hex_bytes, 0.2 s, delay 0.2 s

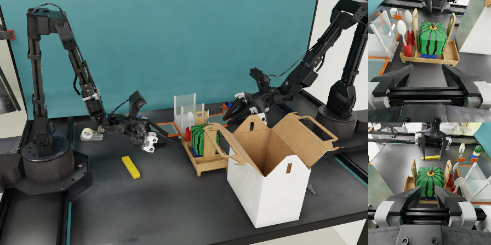R 140 491 884, -91 33 -25, -28 -3 96, 26. L -49 537 846, 89 37 26, 31 -9 -95, 61. Camera 627, 0 49 87, 100 0 0

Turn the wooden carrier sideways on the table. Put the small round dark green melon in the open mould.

8F07C68148036DD7F795679D7506F0891791707000
